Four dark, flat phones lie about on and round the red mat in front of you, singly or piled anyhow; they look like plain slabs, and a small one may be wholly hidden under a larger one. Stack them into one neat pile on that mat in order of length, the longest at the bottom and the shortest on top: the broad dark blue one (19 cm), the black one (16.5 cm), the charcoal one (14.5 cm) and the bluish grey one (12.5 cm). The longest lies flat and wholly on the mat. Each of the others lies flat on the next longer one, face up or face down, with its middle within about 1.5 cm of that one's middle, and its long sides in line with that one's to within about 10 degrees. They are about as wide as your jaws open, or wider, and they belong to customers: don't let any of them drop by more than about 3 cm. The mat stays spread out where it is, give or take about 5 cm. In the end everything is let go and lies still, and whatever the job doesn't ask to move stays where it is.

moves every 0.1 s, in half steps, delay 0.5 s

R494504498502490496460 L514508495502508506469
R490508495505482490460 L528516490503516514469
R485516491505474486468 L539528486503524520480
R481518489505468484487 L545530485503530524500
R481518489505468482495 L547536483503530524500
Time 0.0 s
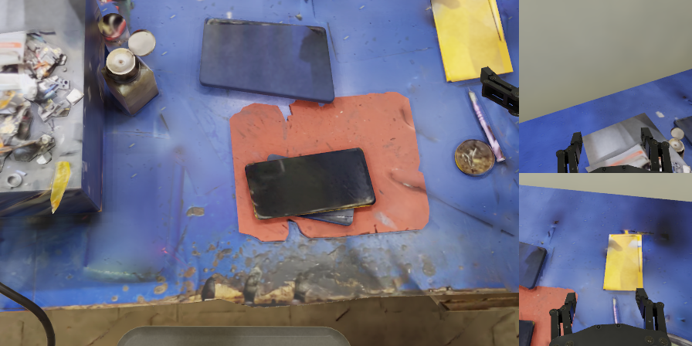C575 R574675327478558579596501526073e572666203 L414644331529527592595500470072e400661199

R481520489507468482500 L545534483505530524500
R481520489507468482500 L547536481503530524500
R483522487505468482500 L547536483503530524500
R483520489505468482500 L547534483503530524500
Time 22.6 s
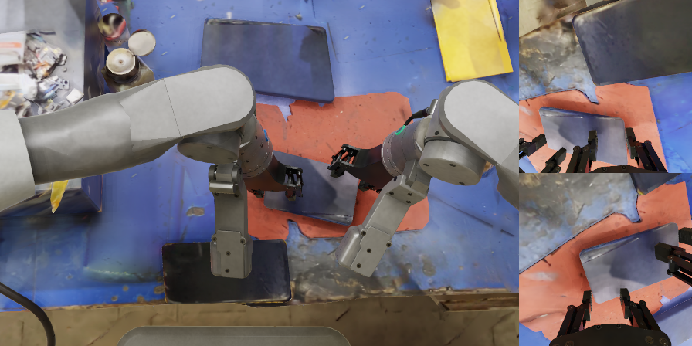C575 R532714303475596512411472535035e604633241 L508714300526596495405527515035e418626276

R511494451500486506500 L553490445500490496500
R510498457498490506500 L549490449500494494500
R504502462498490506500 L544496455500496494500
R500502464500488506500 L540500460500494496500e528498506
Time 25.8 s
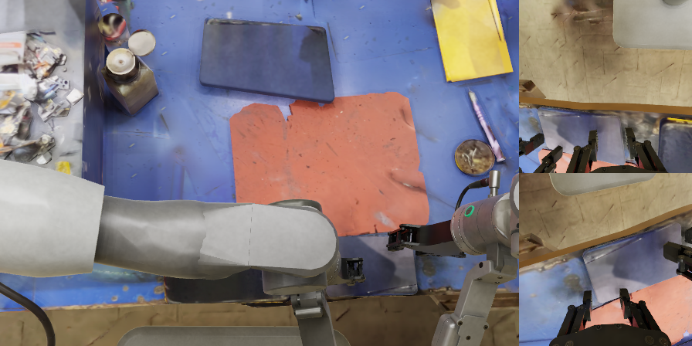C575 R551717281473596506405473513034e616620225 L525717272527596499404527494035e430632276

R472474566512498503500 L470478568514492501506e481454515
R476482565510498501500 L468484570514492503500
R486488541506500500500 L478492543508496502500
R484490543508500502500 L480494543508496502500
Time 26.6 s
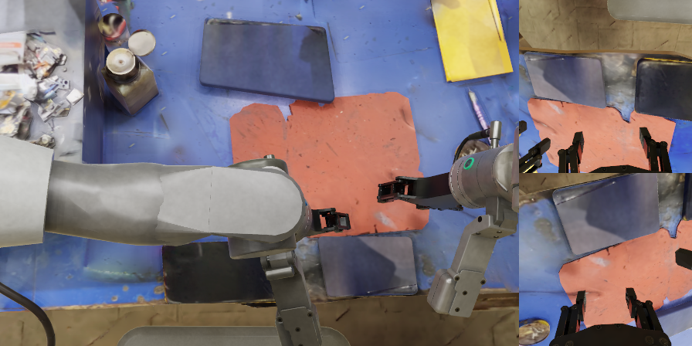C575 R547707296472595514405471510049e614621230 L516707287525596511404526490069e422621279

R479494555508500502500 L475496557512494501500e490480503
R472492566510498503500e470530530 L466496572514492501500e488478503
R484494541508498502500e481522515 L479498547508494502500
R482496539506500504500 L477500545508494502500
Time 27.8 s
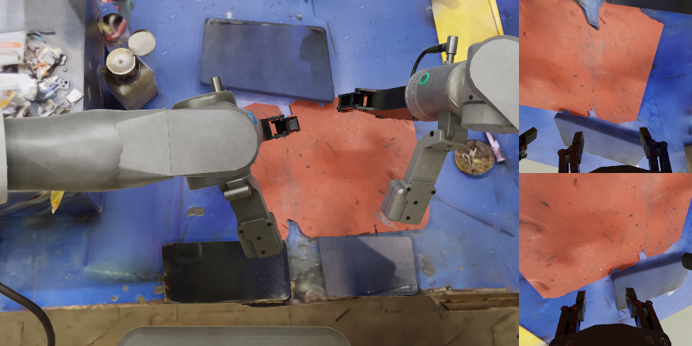C575 R535705325469591528406467503049e602632245 L501705318519592534405525484069e416615279

R481504551508500502500 L475504553512494501500
R477502551508498504500 L469504558512492503500
R484500541506498502500 L478506541508494502500
R490504531504500500500 L484508535506496502500
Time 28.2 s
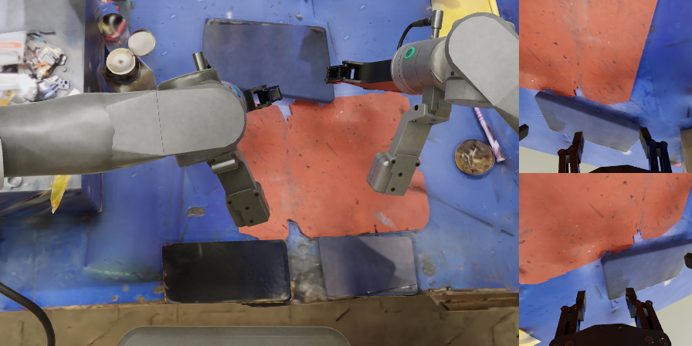C575 R532704335468589533406466500049e597633250 L496705329515590540405525481069e415615279

R489506527504500502500 L487510527
R491506523 L491508523504498502500e502514496
R493504518504500500500 L493508518e502514496
R493502516 L497508512502498500500
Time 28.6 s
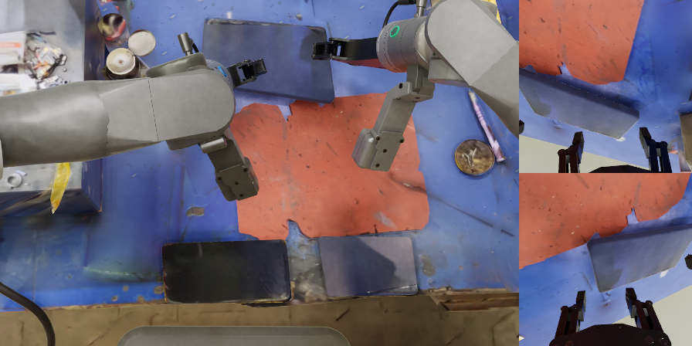C575 R528705344466586537407465498049e592634254 L491706338512587547406525478069e415615279

R495504512 L497504514
R497502512502500502500 L499504512504500500500
R497502510 L497504512
R497504512502500500500 L499506510
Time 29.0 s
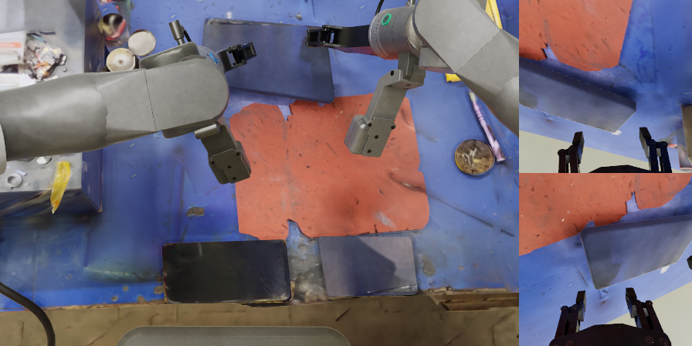C575 R526706349466585539407464497049e589635257 L488707344510586550406525477069e416616279

R495502510 L498504508502500500500
R496500504 L502504502
hold
hold
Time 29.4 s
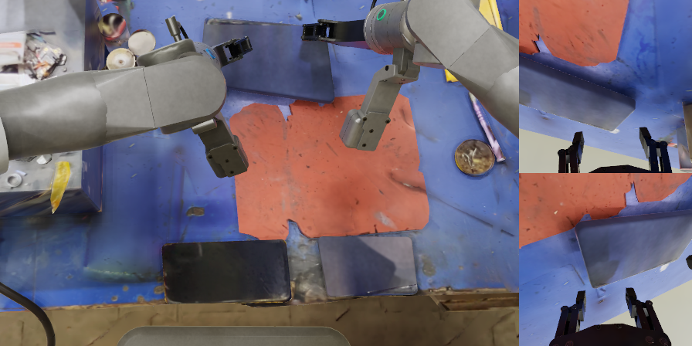C575 R525707352465585540407464496049e587635258 L487708346510585552406525477069e416617278

hold
hold
hold
hold
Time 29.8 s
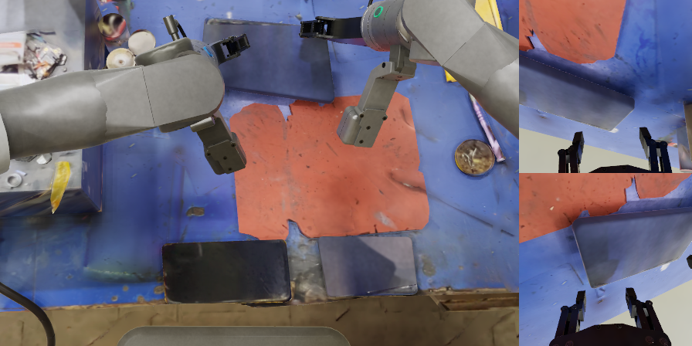C575 R525707353465585541407464496049e586635259 L486708348510584553406525477069e416618278

hold
hold
hold
R500512502 L502508502500498500500
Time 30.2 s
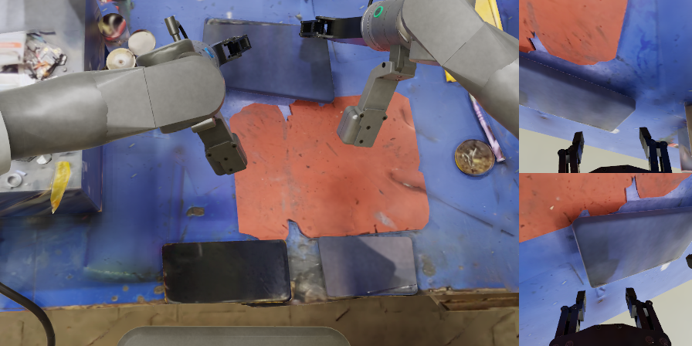C575 R525707353465585541407464496049e586635259 L487708347510584553406525477069e416618278

R500522502 L504516502
R500528500 L504522498
R498530498 L502524498
R494520496 L504516500
R490508497 L510506501
R488502497 L512500503
R486502497 L514500501
R488502497 L508500502
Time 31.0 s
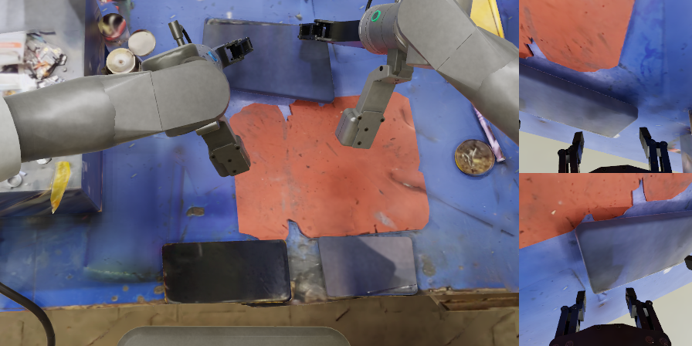C575 R524711354465584541407464495049e585636260 L488712348510584553406526476069e418620278

R492502498 L504502500
R484500493 L510496499
R477498491 L518492497
R473498489 L520490497
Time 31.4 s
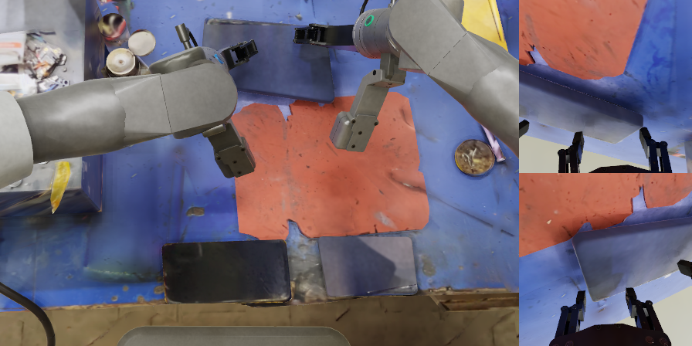C575 R523713353466584541407464496049e583636260 L489713348509584553406525477069e420621279

R475494491 L518486499
R475490491498498506500 L518482501
R476478493498496506500 L518474501
R476470495498496504500 L520466501
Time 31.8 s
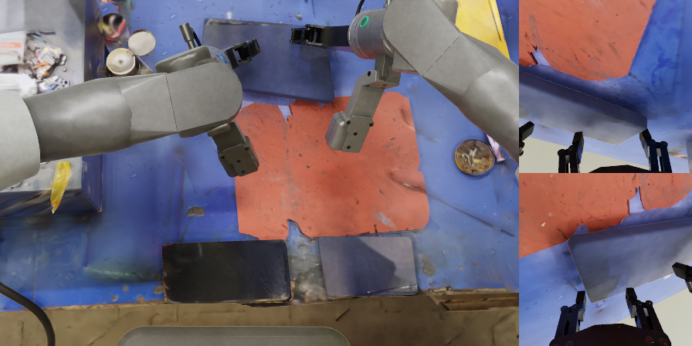C575 R522713353467585542406465496049e583637260 L490713348508584553406525476069e421621279

R476474497 L518472501
R474484495500498506500 L516482501
R474490493500496506500 L516490499
R474492493500496506500 L516490499
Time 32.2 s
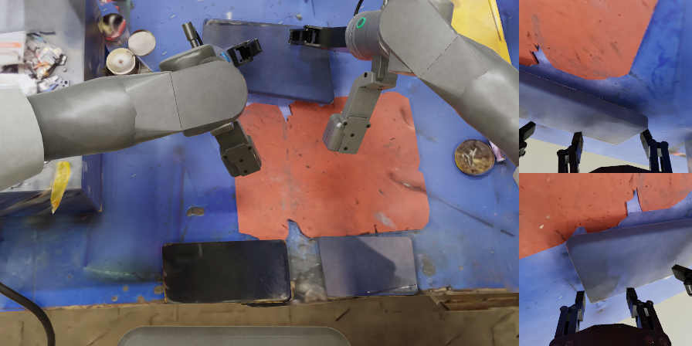C575 R522712353468585542406466497051e583637260 L490712348507585553406523475071e422621279

R476492493500496506500 L518490499
R476492493498496506500 L518490499
R474494495498496506500 L518490499
R474494495498498506500 L516490499
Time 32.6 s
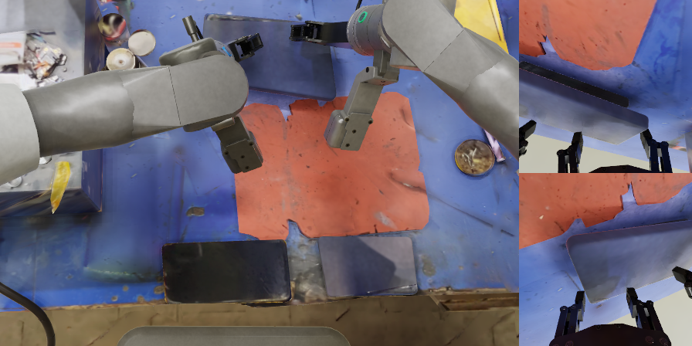C575 R522710353469585542406467497051e583636260 L490710348507585553406524475071e421619279

R474492495500498506500 L516490499
R474492495500496506500 L516492499
R476492493500496506500 L518492499
R476494493498496506500 L518492499
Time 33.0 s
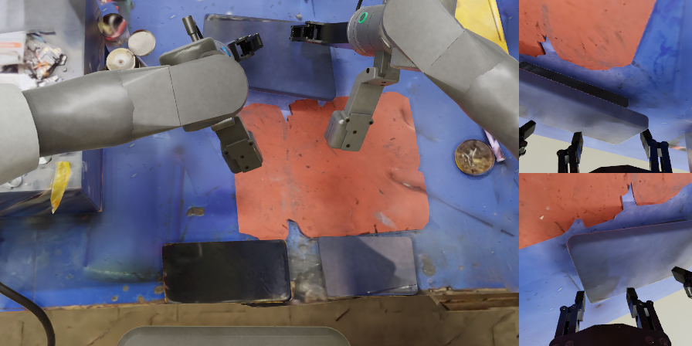C575 R522710353468585541406467497051e584636260 L490710348507585553406524475071e421619279

R476494493498496506500 L518492499
R476494495498498506500 L518490499
R476492495500498506500 L518490499
R476492495500498506500 L518492497
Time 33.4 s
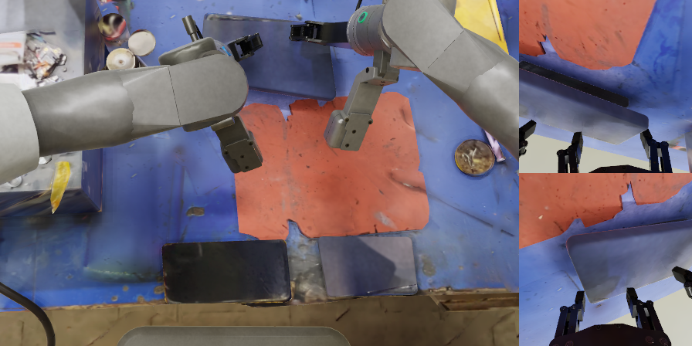C575 R522710353469585542406467497051e584636260 L490710348507585553406524475071e421619279

R474492495500496506500 L518492497
R476492495498496506500 L518492499
R476492495498496506500 L518492499
R474492495500496506500 L518492497
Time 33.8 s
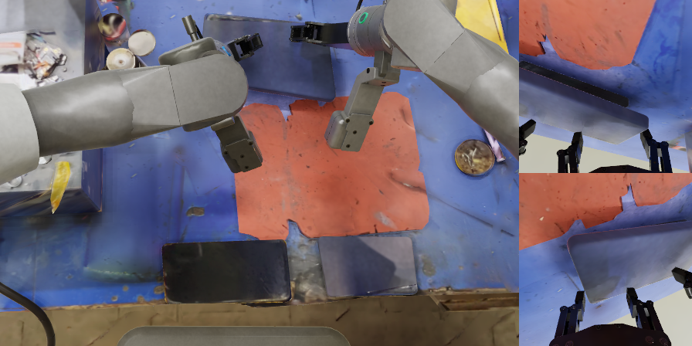C575 R522710353468585542406466497051e584636260 L490710348507585553406524475071e421619279

R474492495500498506500 L518492497
R476492495 L518492499
R476494493498496506500 L518492499
R476494495498496506500 L518492497
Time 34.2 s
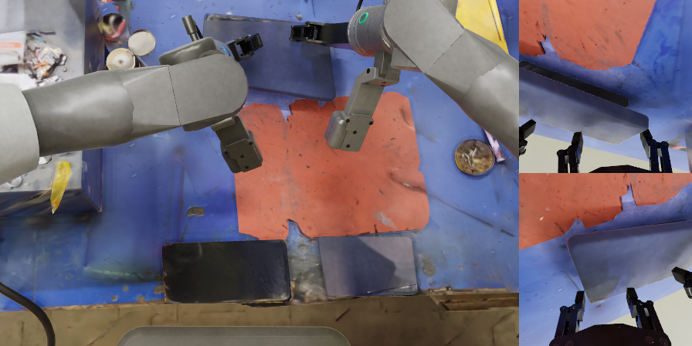C575 R522710352468585541406466497051e584636260 L490710348507585553406524475071e421619279

R476494495500496506500 L518492497
R476492495 L518492497
R476492495 L518492497
R476494493 L518492497
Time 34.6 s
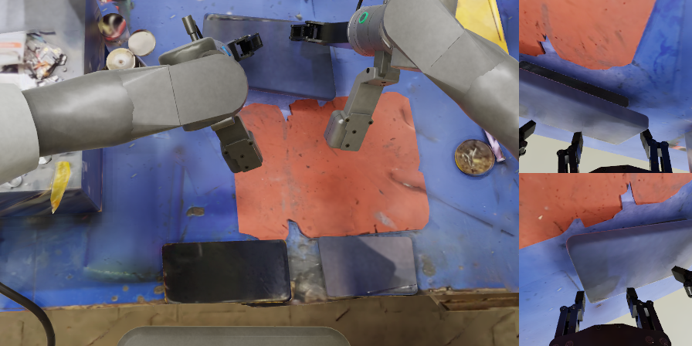C575 R522710353468585542406466497051e584636260 L490710348507585553406524475071e421619279

R476494493 L518492497
R484494471 L531490474502502498500
R493496446498496504500 L545490451
R504500430498496504500 L556496433
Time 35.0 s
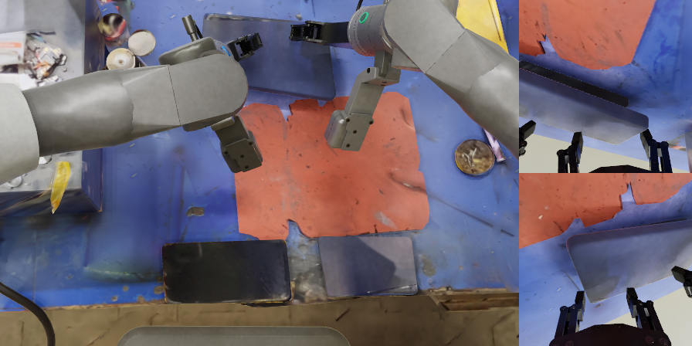C575 R522710353468585542406466497051e584636259 L490710348507585553406524475071e421619279

R506498428498494506500 L556496429500504496500
R502498434498494506500 L552496435
R502496434498496506500 L553494437
R504494428498496508500 L552494433502502496500
R502496434498494506500 L550494435
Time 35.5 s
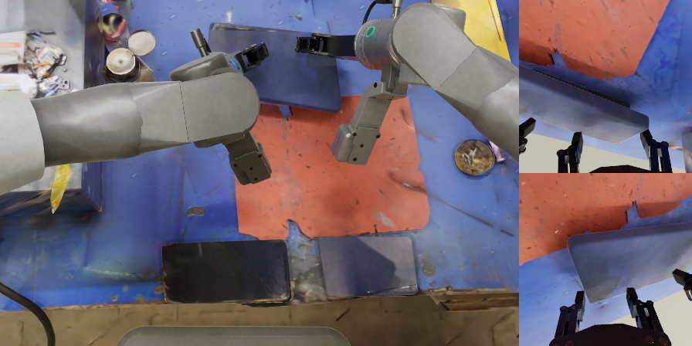C575 R525710347469585542406467497051e589637255 L493709343506584554406523473071e422620279

R499500438498494506500 L549496439500504496500
R497500442498494508500 L545498445
R495502446498494508500 L543498451500504496500
R489500455498496506500 L538498460
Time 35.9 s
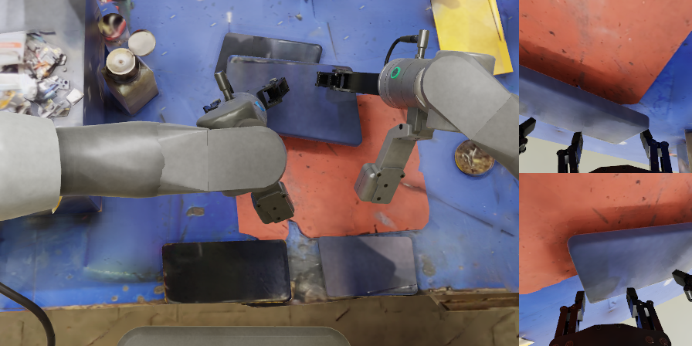C575 R531710335468585542406467496051e598635246 L499710331505584554407523472071e425621280

R482496471498496506500 L529494476502504496500
R479500475498496506500 L527496482502504496500e520490505
R479502475498496508500 L527498482e522488505
R482504473498496506500 L529496486504506498500
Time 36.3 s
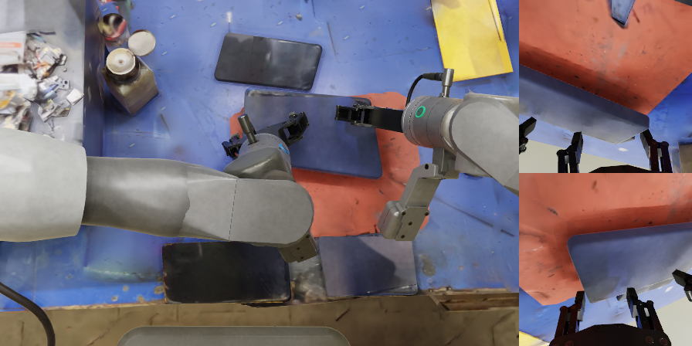C575 R537711324468585541406467495051e605633238 L505711320505584553407523471071e429623280

R481502475498494506500 L527496488504506496500
R479502477498494506500 L526496491502504496500
R477502479498496506500 L524496491
R475500483498496506500 L522494493
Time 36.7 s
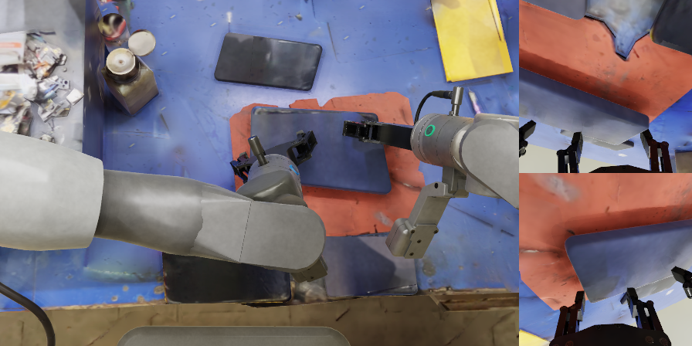C575 R539712320468585541406467495051e608631235 L507712315504585553407523470071e432623280

R471502486498496508500 L518496497
R471504488498496508500 L518500499
R471502490498496508500 L520498501504504496500e512494501
R473498491498496506500 L520494501504504496500e510492503
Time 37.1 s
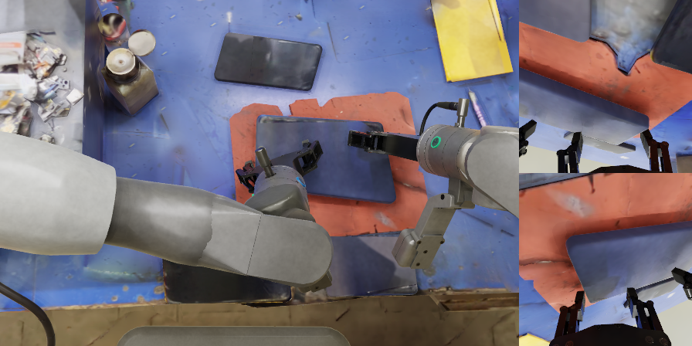C575 R540714317468585541406467494051e609630233 L509713312505585553407523471071e434623280

R473498489498496506500 L520488503504504496500
R473498489498496506500 L520488503502504496500
R473498489498496506500 L520488503502504496500
R473498489498496506500 L520488503504504494500
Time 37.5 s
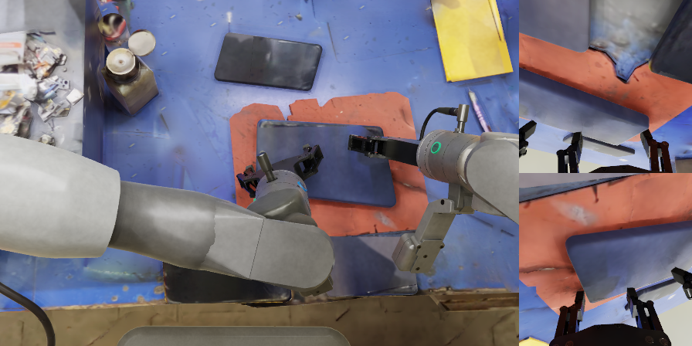C575 R540715317467585541406467494051e609630232 L509715311504585553407523471071e435624280

R473498489498496506500 L520488503504504494500
R473498489498496506500 L520488503504504496500
R473498489498496506500 L520488503502504496500
R473498489498496506500 L520488503502504496500
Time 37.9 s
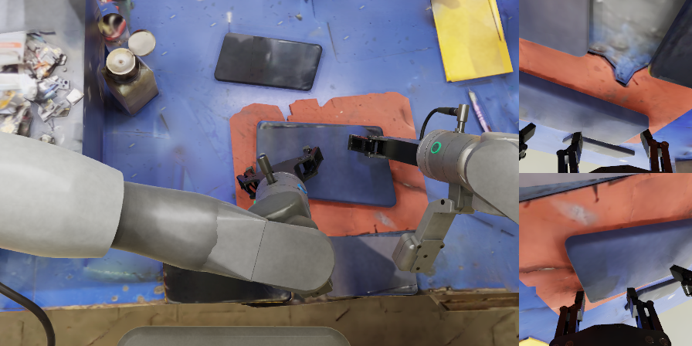C575 R540715317467585541406467494051e609630232 L509715311504585553407523471071e436623280

R490500497500498504500 L508494502502502498500
R506500504502500500500 L494500500500498500500
R514498503 L488496499
R518496503 L482494497
R516480503 L484478499
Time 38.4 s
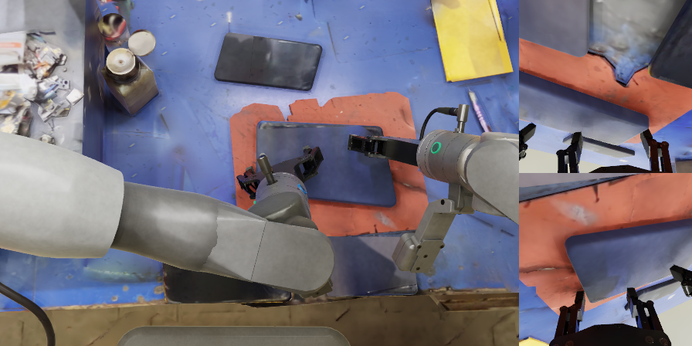C575 R540715317467585541406467494051e609630232 L509715311504585553407523471072e436623280

R510462505 L490462501
R487462483494502500492 L477460483494504496472
R466472460486502499492 L460468466486506493471e436458504
R464480462488500499494 L462480468486504495482e446462503
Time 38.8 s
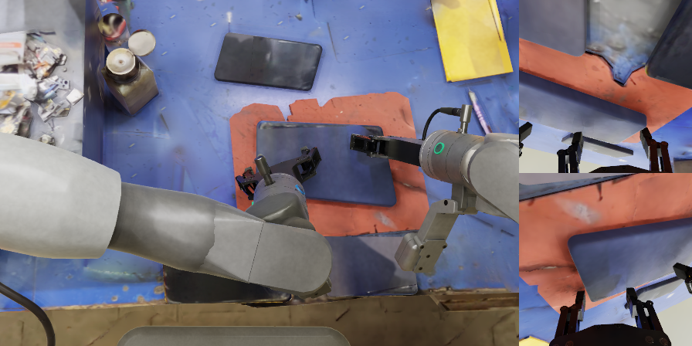C575 R541714317467584542406466493050e610629232 L508715311505585553407523471070e435623280

R462486462490500501500 L464484472488506495500
R457494450486502501500 L458492460484508493500
R449496443482502501500 L449494455481508491500
R466498464488502501500 L468494472488504495500
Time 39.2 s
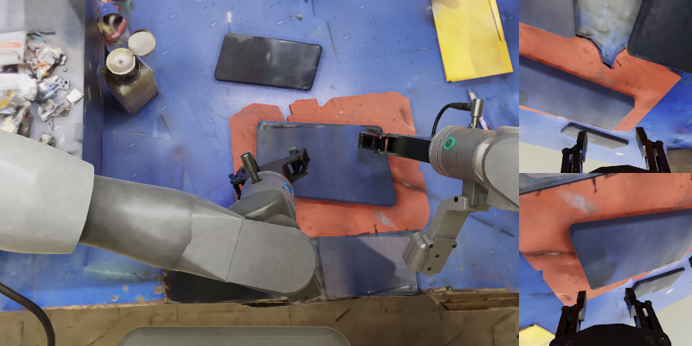C575 R541709314468586539406467496045e611627231 L504709308507586550407524471053e429619281

R466500466490502499500 L466496472488504495500
R459502452486502499500 L462498460484506493500
R445502441484502501500 L447500455482506493500
R468502464490502501500 L468500472488504495500
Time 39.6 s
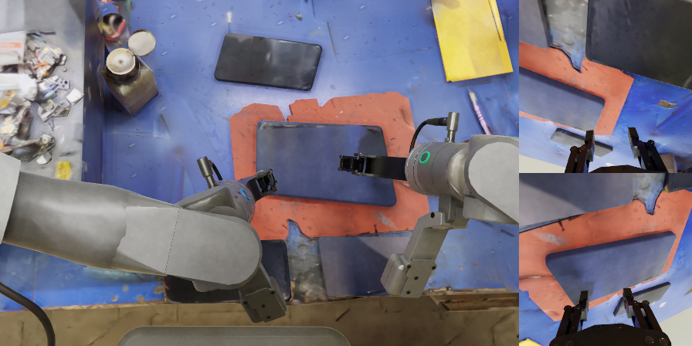C575 R534707305469590530406467501042e610628232 L496707300513591539407525473042e416614279

R466506462488500501500 L466504472488504495500
R463510454484502499500 L462506462486506493500
R455508450486502501500 L456508462484504495500
R466508462488502501500 L466506470488504497500
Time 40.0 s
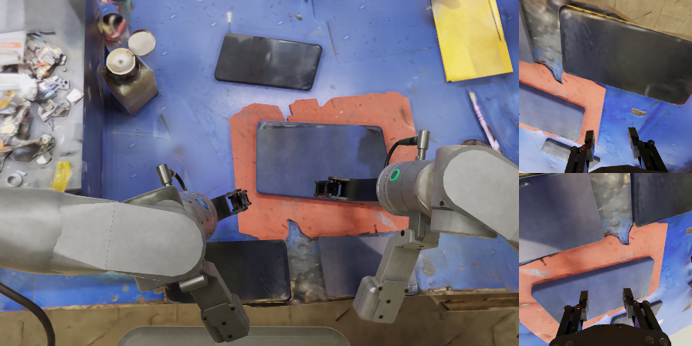C575 R526707296470593522405468506042e608632234 L488707293519594529407526474042e404612275

R474512469490500501500 L475510479492504496500
R481516477494500498500 L481514481492504496500
R487518481494500498500 L483514485494502498500
R489514483e495496512 L485512489494500498500
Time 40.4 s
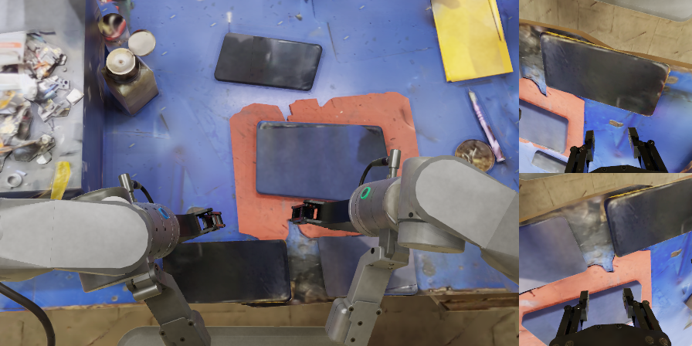C575 R519708287470594514406469510042e604635236 L481709286524595518407528475042e394611269

R491512486496502500500e499492514 L487510491
R494508492496502500500 L488508493496500500500
R494508494 L490508493
R494508492496500498500 L492508492498502498500
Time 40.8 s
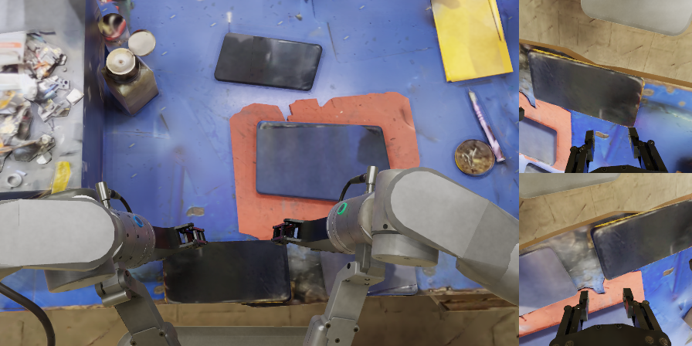C575 R514710282470595509406469512042e602638238 L477711281527596512407529476042e389610264

R493508490 L492508492
R496506492e499490514 L492506494496500500500
R498504498e503488512 L494502496
hold
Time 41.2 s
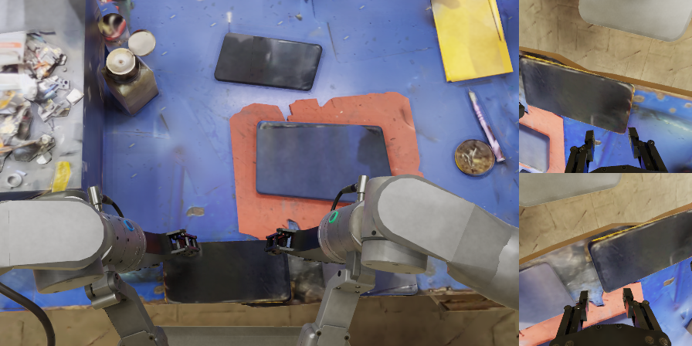C575 R512712279470595507406470514042e601638239 L475713280527596509407528476042e387610263

hold
hold
hold
R500500498 L498500500
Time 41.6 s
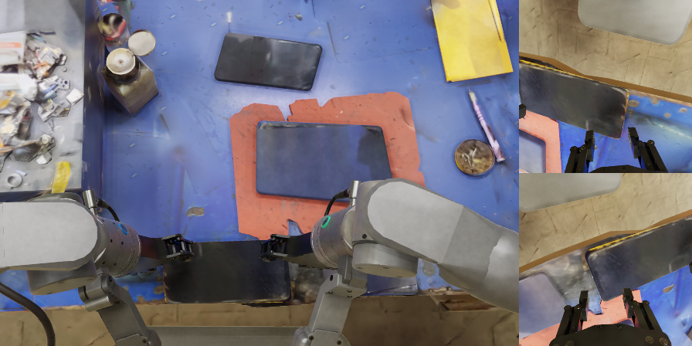C575 R511714278471595505406470515042e600638241 L474714278528596507407529476042e386610262

R498504498498500500500 L496502498
R498506498 L496506498
R498508498498500500500 L496508496
R496508498e498494508 L500510496
R496508498e498494508 L502510498
R498506502 L502510500
R498508502 L504510500
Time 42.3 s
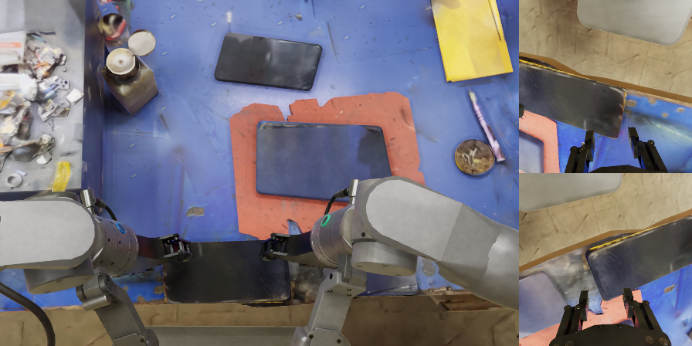C575 R511714278471596505406471515042e600637242 L473714278528596507407529476042e386610262

R498508502 L504510500
R498508500 L504508500
R496508498 L504508502
R496510498 L504510502
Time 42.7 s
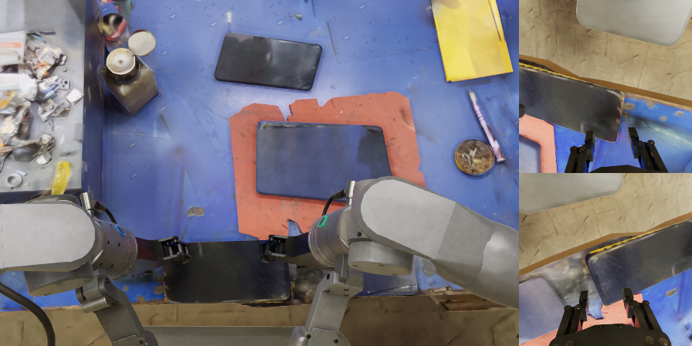C575 R510716277471596504406471515042e600637243 L473716278528596507407528476042e386611262

R498506500 L502506500
R502504498 L502506498
R504504498 L502506498
R506502498 L502506498
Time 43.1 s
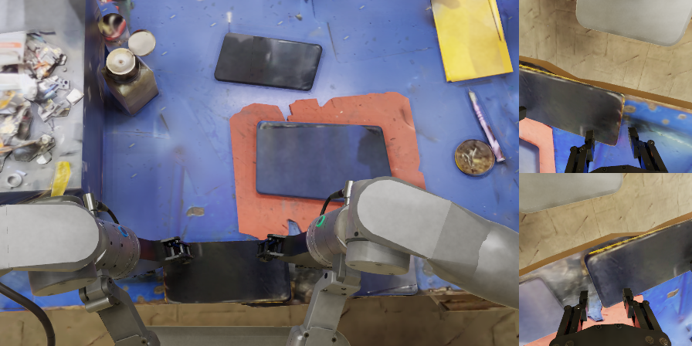C575 R510717278471596504406471515042e599637243 L473717278528596506407528476042e387612262

R500500500 L500500500
hold
hold
hold
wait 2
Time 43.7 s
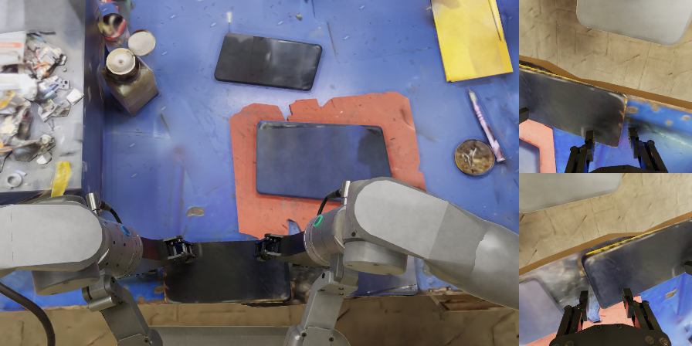C575 R509717278471595505406470515041e599638243 L474718279528596507407529476042e387612263

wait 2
R494498498 L510500499
R486496497 L520498497
R486498497 L516498497
R492500498 L508500498
R488498497 L514496499
R482492495e497492514 L520492499
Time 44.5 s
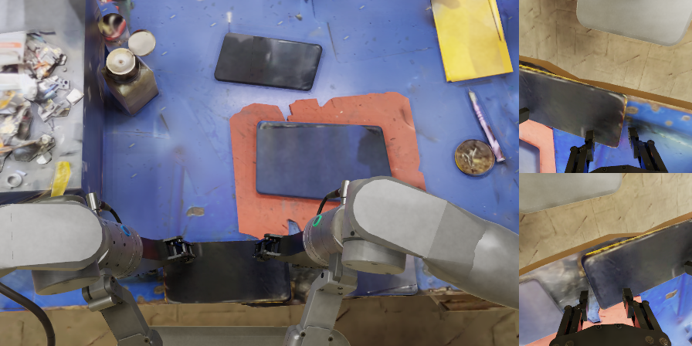C575 R509717278471596504406471515041e598638243 L474718278528596507407529476042e387612263

R482492495e499488516 L520492499
R482490495 L518490499
R482486495500498506500 L516486499
R482476495500498506500 L516476499
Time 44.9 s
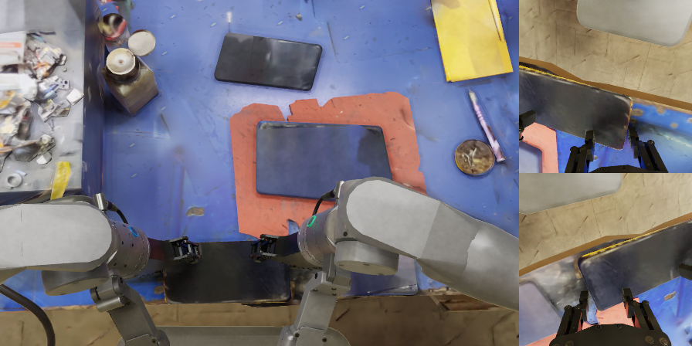C575 R508717278472596504405472516041e597639244 L475718278527596507407528476042e389613264

R482468497500498506500 L516468501
R482474499502498506500 L516476503502502494500
R482484499502498506500e503488510 L516486501502502494500
R484490497500498506500e501490510 L516490499
